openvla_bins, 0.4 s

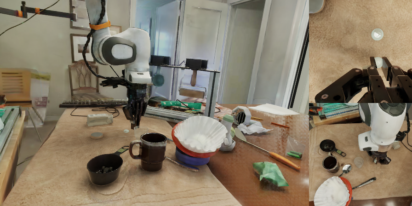R -73 86 749, -5 97 23, 49 -17 85, 17. Camera 295, 7 -97 -22

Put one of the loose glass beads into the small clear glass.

143 106 91 128 128 128 0
